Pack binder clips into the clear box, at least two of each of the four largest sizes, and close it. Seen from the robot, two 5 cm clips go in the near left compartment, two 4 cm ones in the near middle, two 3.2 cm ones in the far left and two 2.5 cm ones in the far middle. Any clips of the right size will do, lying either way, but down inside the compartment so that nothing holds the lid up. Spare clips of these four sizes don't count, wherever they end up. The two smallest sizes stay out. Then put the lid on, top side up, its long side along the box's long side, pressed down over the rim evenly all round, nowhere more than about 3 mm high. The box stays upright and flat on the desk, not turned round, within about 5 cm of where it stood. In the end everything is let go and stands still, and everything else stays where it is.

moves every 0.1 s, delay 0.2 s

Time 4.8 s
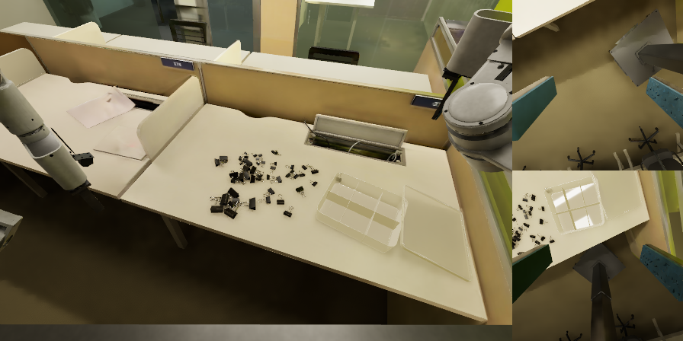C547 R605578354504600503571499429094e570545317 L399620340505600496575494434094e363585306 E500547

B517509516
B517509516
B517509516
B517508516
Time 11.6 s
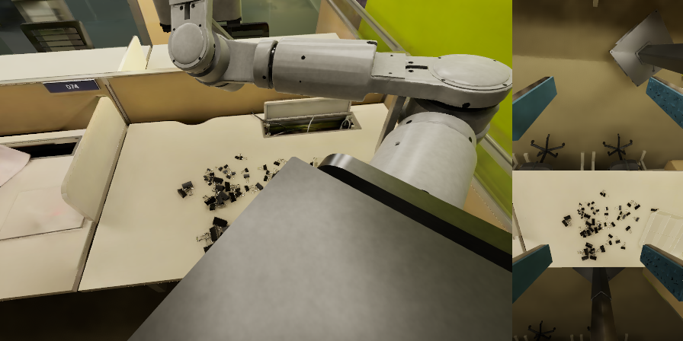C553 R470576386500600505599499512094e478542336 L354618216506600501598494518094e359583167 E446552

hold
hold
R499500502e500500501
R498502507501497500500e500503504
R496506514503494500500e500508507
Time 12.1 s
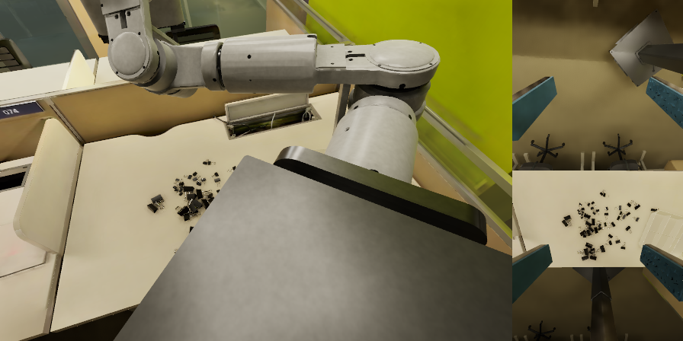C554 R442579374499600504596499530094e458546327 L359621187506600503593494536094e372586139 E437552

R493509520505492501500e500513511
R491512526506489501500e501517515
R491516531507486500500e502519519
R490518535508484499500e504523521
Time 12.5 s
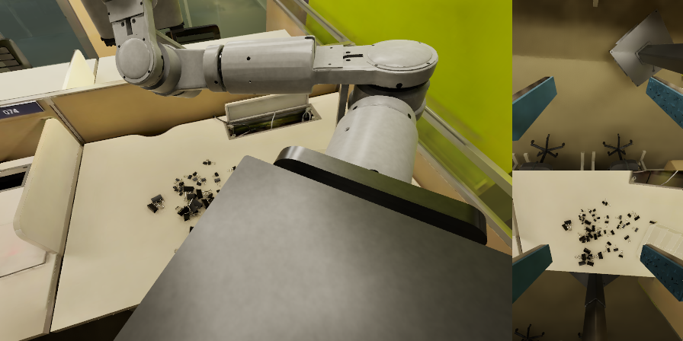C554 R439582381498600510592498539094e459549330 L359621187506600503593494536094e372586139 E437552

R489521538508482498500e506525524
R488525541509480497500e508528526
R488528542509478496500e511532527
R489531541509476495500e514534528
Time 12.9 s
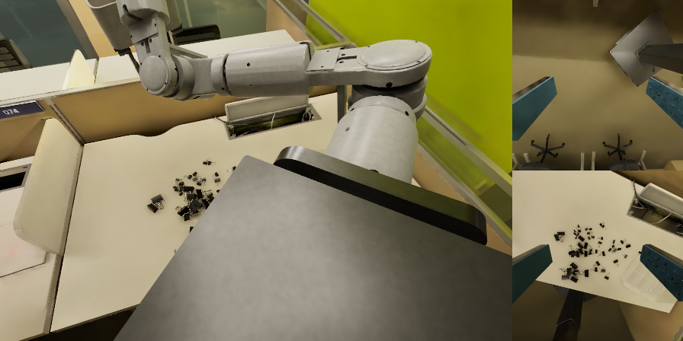C554 R434590397495598521578490562094e461560340 L359621187506600503593494536094e372586139 E437552

R491535540509474494500e518537528
R493540537508473493500e521538528
R494545534507472492500e525538527
R497549530506470491500e529537527
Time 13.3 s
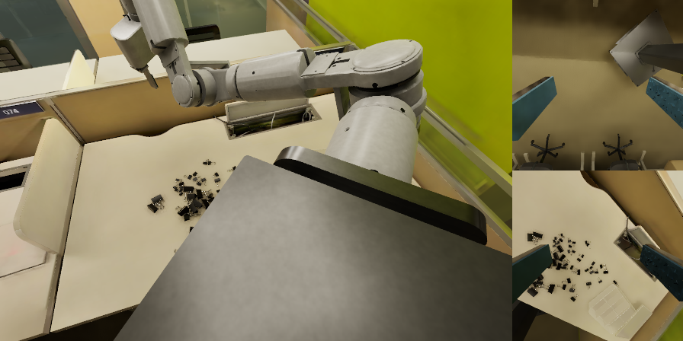C554 R429604414493594532547475585094e467575352 L359621187506600503593494536094e372586139 E437552

R501553525505470491500e533537526
R505557520504471490500e537535525
R510560514502470489500e539531524
R516562509500471489500e541528522
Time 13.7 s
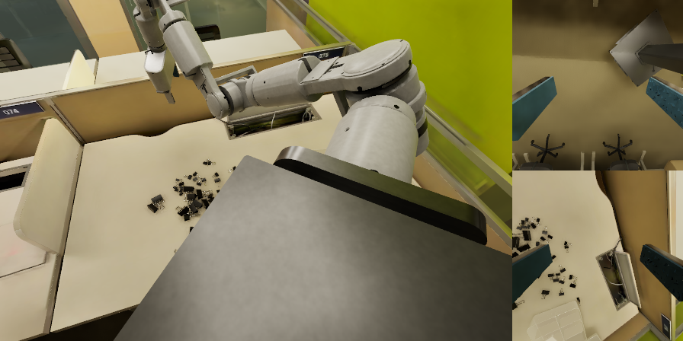C554 R428626426489592537500463593094e480591363 L359621187506600503593494536094e372586139 E437552

R522563505498472490500e543525520
R528563500497473491500e545522518
R533562496496475491500e545518517
R538559494494477491500e543512515
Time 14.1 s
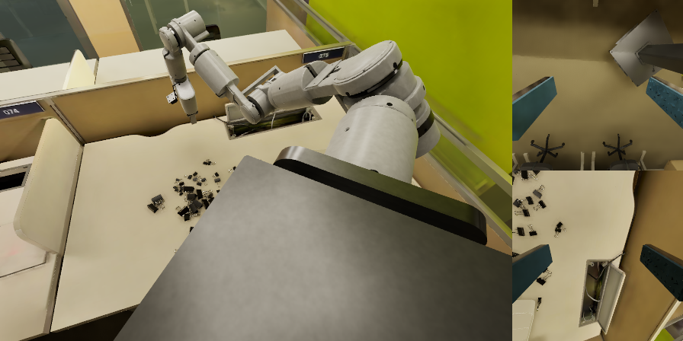C554 R435654429488594531453467582094e498603372 L359621187506600503593494536094e372586139 E437552

R541554492493480492500e542508514
R544549490493482493500e542506512
R545544489493483494500e540504510
R545539489493485495500e537501509
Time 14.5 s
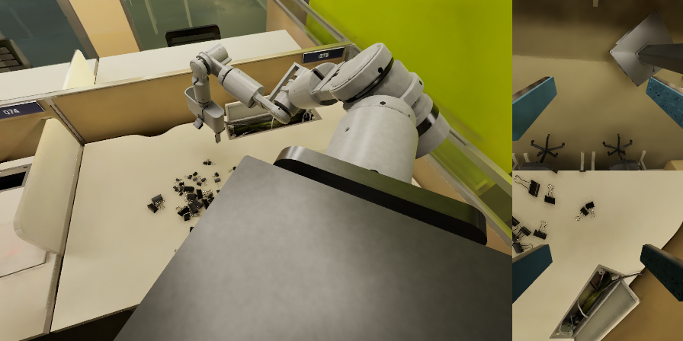C554 R451679425491598518424481563094e517608379 L359621186506600503593494536094e372586139 E437552

R543533490494488496500e533499508
R540527491494490496500e529497506
R537522492495492496500e524496505
R531517493496494498500e521496504
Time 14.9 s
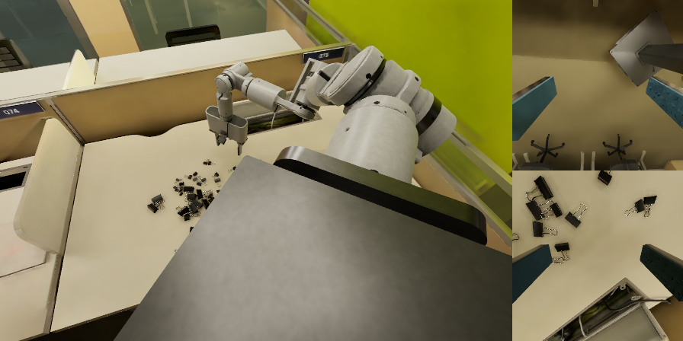C554 R469695420495600507411493545094e532609382 L359621187506600503593494536094e372586139 E437552

R525513495496495498500e517496503
R518508497498497499500e510497503
R510504498499499500500e508498501
R504501499e501499501
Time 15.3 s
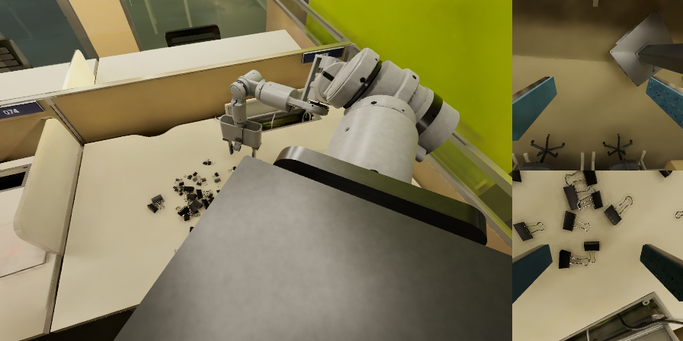C554 R482702417499600500407499537094e540608384 L359621186506600503593494536094e372586139 E437552

hold
hold
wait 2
R501505503500499500460
R501510506500499500460
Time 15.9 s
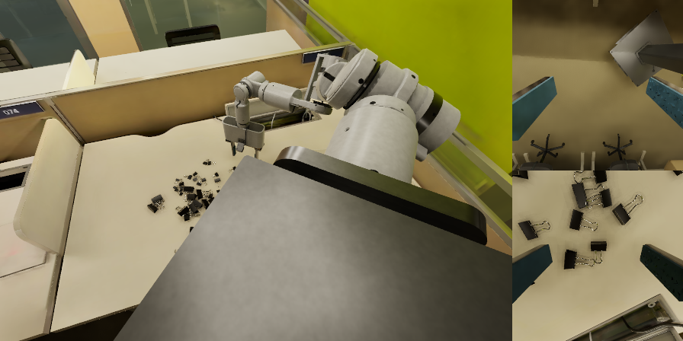C554 R484703417499600500407499537094e542608384 L359621186506600503593494536094e372586139 E437552

R501511507500500500460
R501511506500500500472
R501509505500500500485
R500510503500500500495
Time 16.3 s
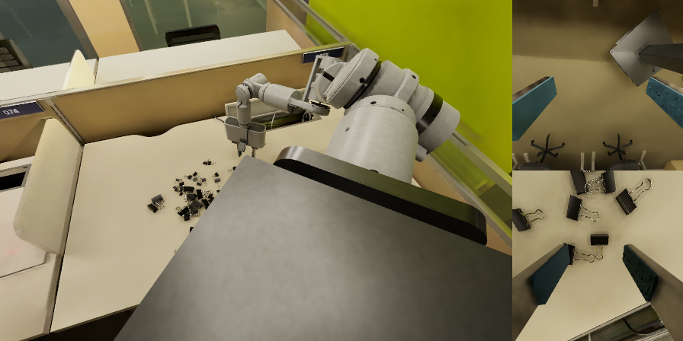C554 R486707420500600500407500536052e540608383 L359621186506600503593494536094e372586139 E437552

R500513501
R500514499
R500513499
R499509500
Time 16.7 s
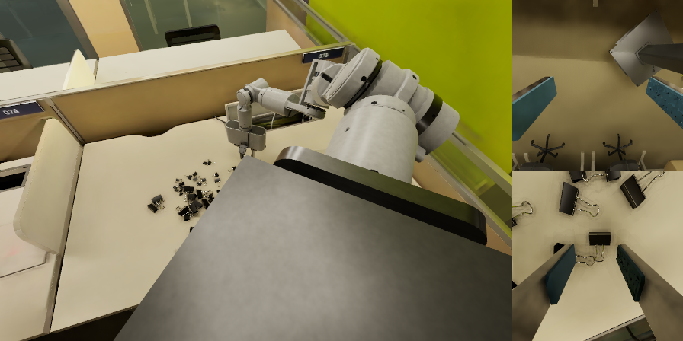C554 R486712421500600500407500536043e537610382 L359621186506600503593494536094e372586139 E437552

R499507500
R500507500
R500503500500500500473
R499500500500500500473
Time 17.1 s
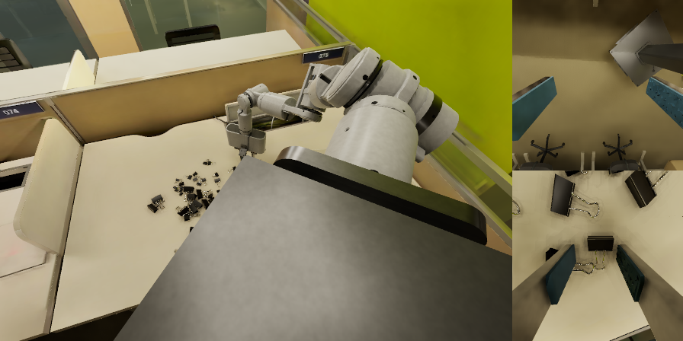C554 R486717421500600500407500536043e535611381 L359621186506600503593494536094e372586139 E437552

R500500500500500500484
R500500500500500500491
R500499500500500500491
R500499500500500500491
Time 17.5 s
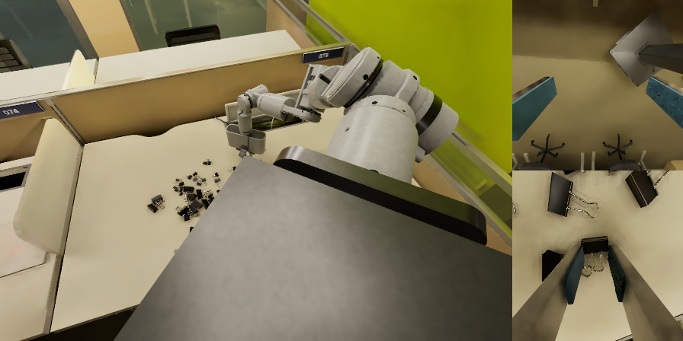C554 R486717421500600500407500536025e535612381 L359621186506600503593494536094e372586139 E437552

R500494500
R500488500
R500486500
R500485501
R501486500
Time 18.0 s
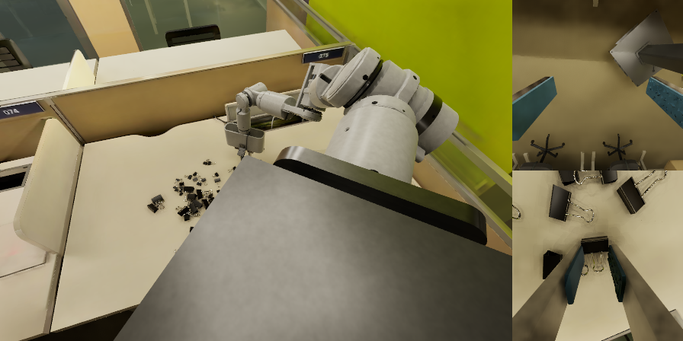C554 R484714420499600500406499535025e535611381 L359621186506600503593494536094e372586139 E437552

R501490500
R503490499
R504488498
R506488498
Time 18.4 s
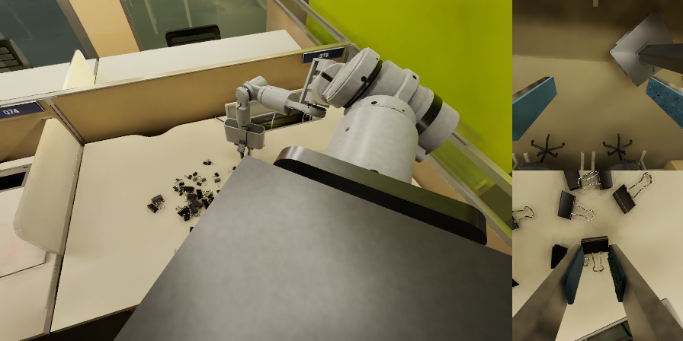C554 R484709420499600500406499535025e538609383 L359621186506600503593494536094e372586139 E437552

R506487498
R505487499
R504491500
R502496499
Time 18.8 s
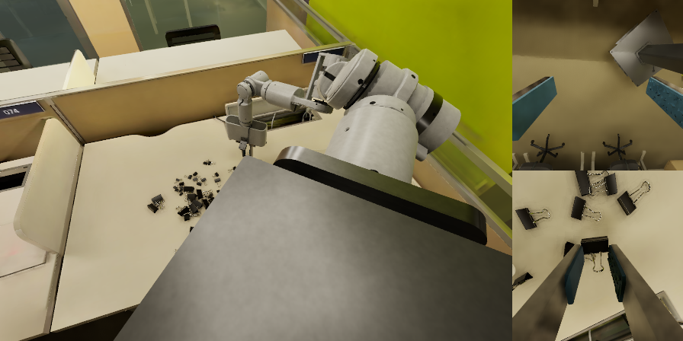C554 R487703419499600500406499535025e543607385 L359621186506600503593494536094e372586139 E437552

hold
hold
hold
R500499500e499499501
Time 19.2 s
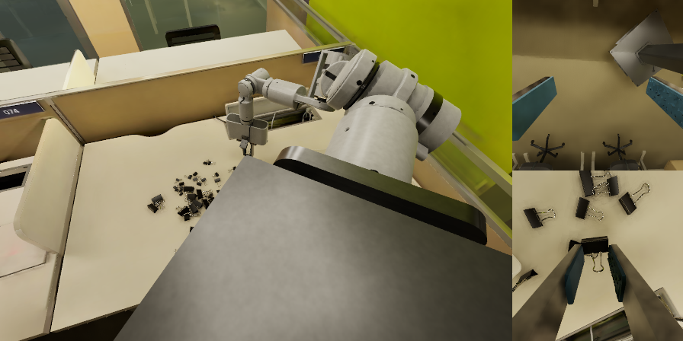C554 R487702419499600500406499535025e545606385 L359621186506600503593494536094e372586139 E437552

R499498501e501496502
R497497502501501501490e503492505
R497497503502501502490e506488507
R500496503502501502490e509485508
R502495502502502502490e510481509
R506495502502504502490e512478510
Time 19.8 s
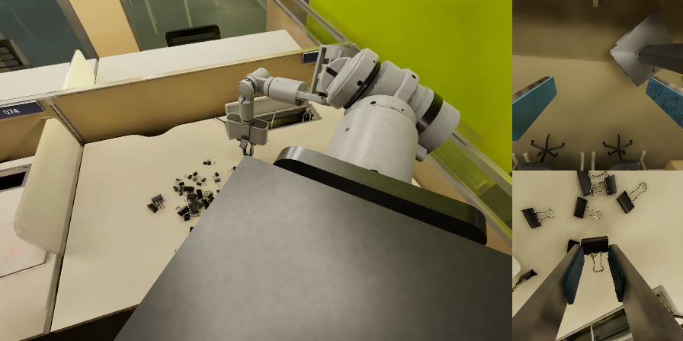C554 R487701420498600501407497536025e546602388 L359621186506600503593494536094e372586139 E437552

R511495501501505502490e513475511
R516496499500507502490e515472510
R522497498499509501490e516470509
R529497497498511501490e517469508
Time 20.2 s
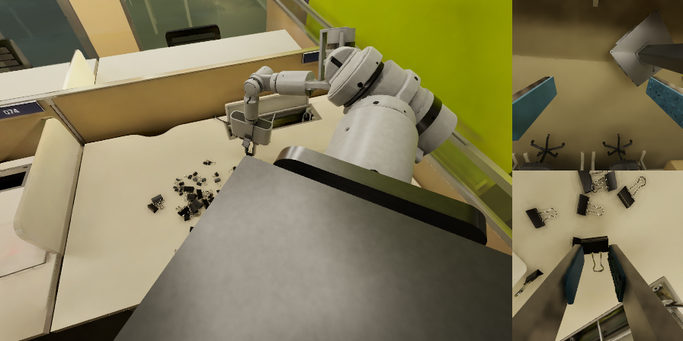C554 R490700420495600503410494543025e552593392 L359621186506600503593494536094e372586139 E437552

R535496496498514501490e520467506
R542496496498516500490e521466504
R546495495498518499490e521467502
R550494495497520499490e522467500
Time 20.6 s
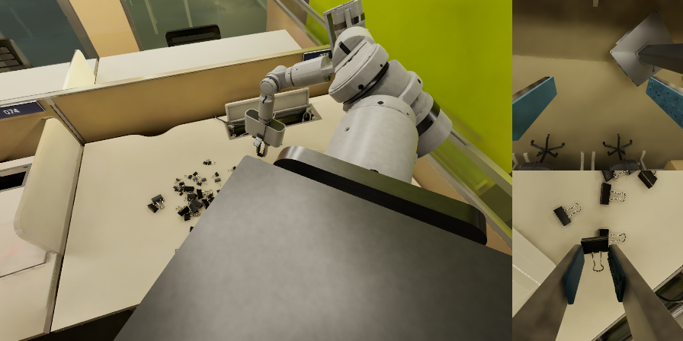C554 R504699418494600502420494560025e560579395 L359621186506600503593494536094e372586139 E437552

R553494494497521499490e522468498
R555493494498523498490e522469496
R554492494499523498490e521471494
R552492493500522498490e520473493
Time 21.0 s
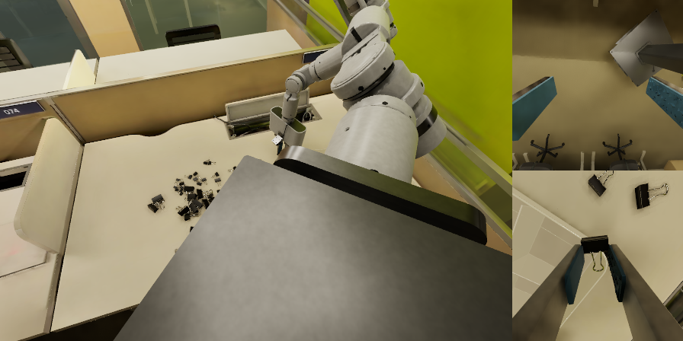C554 R526697415496600499443498582025e569565395 L359621186506600503593494536094e372586139 E437552

R549492493500521498490e518476493
R545492493500520499490e515479493
R539493493500518499490e513482493
R533495494500514498490e510487494
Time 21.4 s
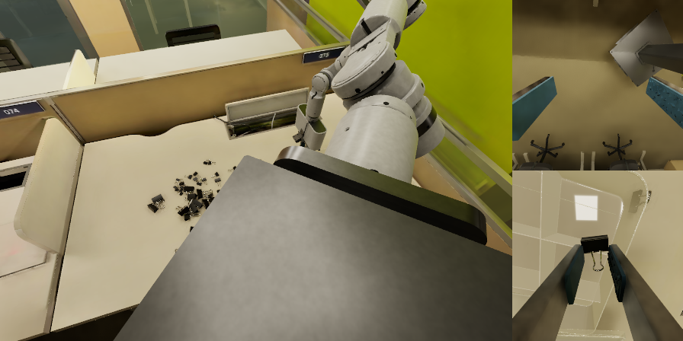C554 R546693412497600500473500596025e577555392 L359621186506600503593494536094e372586139 E437552

R523496495500510499490e508491495
R511497498500506500490e506495497
R504498499e503498499
hold
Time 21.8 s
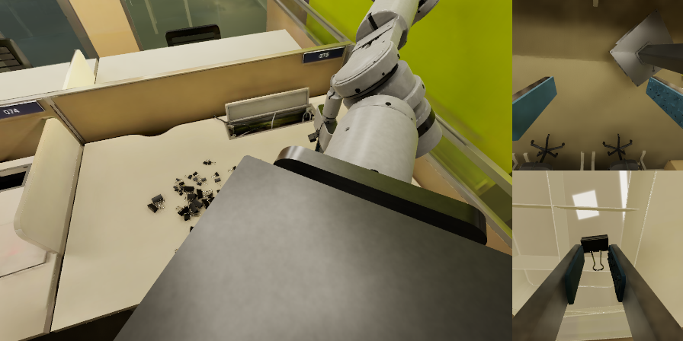C554 R559692409500600499492501600025e581550390 L359621186506600503593494536094e372586139 E437552

hold
hold
hold
R502505503
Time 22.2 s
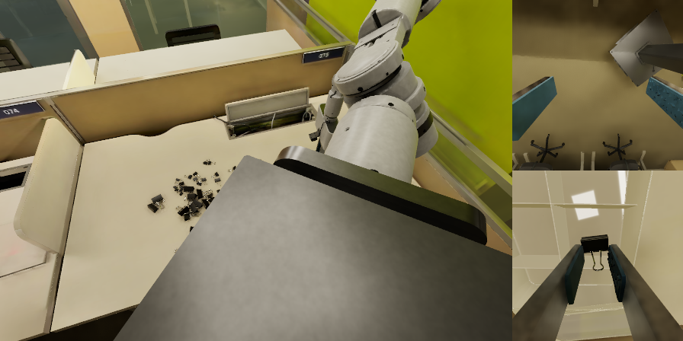C554 R560691409499600500493500600025e582549390 L359621186506600503593494536094e372586139 E437552

R504510507
R504511507
R504510506500502500490
R502512503
R501513501
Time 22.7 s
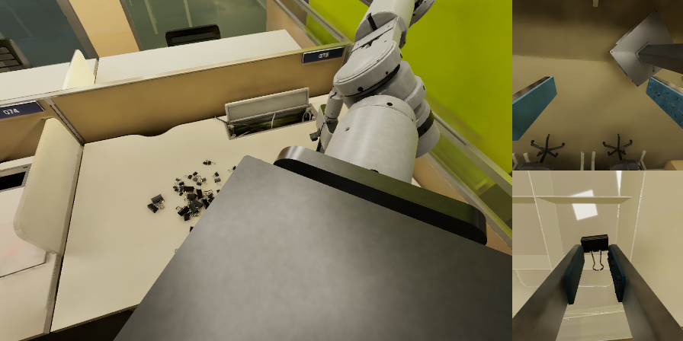C554 R561695412499600500495500600024e579552391 L359621186506600503593494536094e372586139 E437552

R500513499
R500514499
R500514499
R500513499
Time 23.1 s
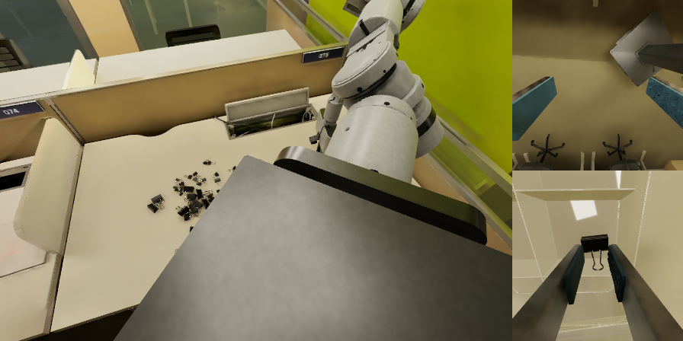C554 R562700413499600500495500600024e576556393 L359621186506600503593494536094e372586139 E437552

R501513500
R501510500
R500510499
R500512499
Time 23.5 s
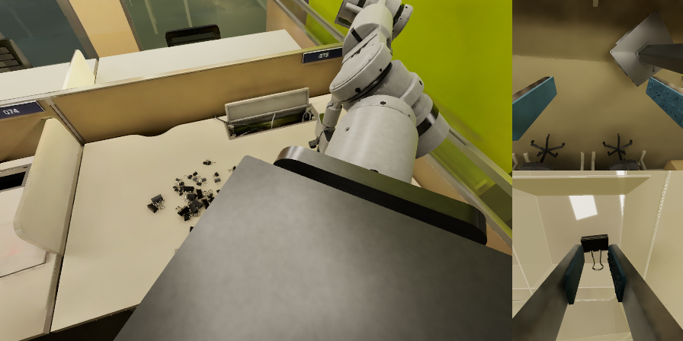C554 R562706413499600500495500600024e573561394 L359621186506600503593494536094e372586139 E437552

R500513499
R500513499
R500509499
R501507500
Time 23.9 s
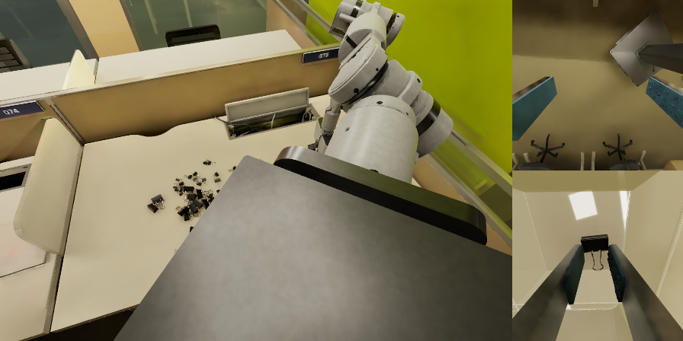C554 R562711413499600500495500600024e571565394 L359621186506600503593494536094e372586139 E437552

R501507501
R500503499500500500514
R500500499500500500510
hold
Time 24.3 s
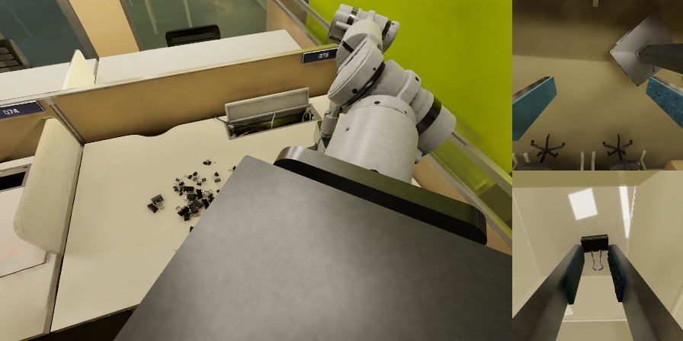C554 R562714413499600500496500600028e570569394 L359621186506600503593494536094e372586139 E437552

hold
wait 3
R500494500
R500488500
R500486501
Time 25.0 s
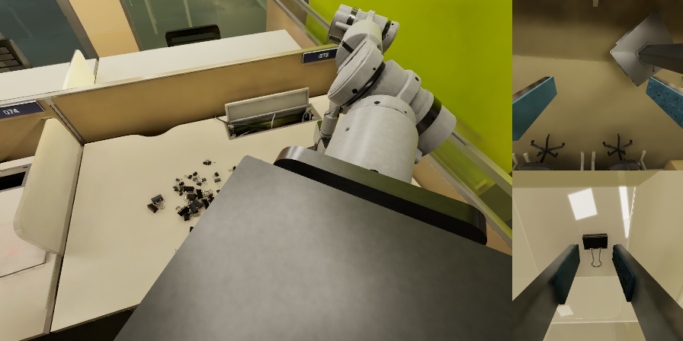C554 R562714412499600500495500600035e570568394 L359621186506600503593494536094e372586139 E437552

R501485502
R499486501
R499487501
R500486500
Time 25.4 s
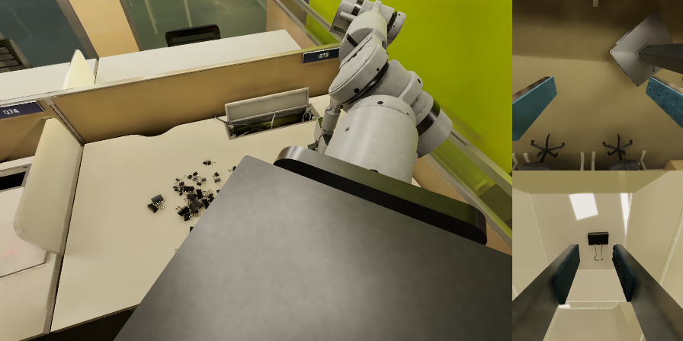C554 R562709412499600500495500600035e572563394 L359621186506600503593494536094e372586139 E437552

R500486500
R500486501
R500487501
R497487500500499500512
